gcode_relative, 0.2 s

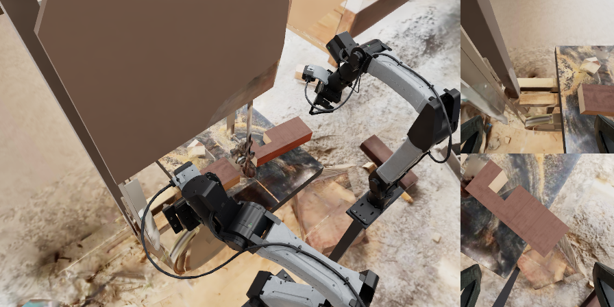R 322 -247 219, 38 25 -89, 54 -84 0, 98. L 269 297 297, 83 2 -56, 2 -100 0, 98. Camera -105 465 1015, 45 -37 -81, -64 -77 0

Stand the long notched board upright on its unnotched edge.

T1 G91 G1 X10.6 Y11.7 Z-19.1 A0.2 B-0.3 C7.9 S98.2
